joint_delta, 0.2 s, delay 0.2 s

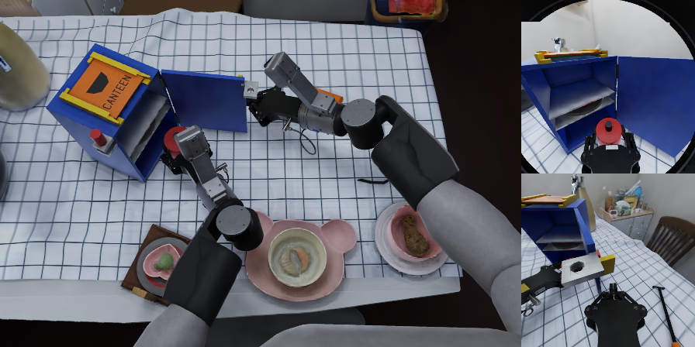R joints 42 12 -52 -54 26 11 28, 582 91 93, 45 77 -44, 86 -50 0, 0. L joints -4 7 31 -82 -25 2 59, 507 235 57, 80 50 -34, 52 -85 -1, 58. Camera 116 73 856, 37 -1 -93, -1 -100 0

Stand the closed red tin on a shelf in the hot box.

L485521479509479505472494
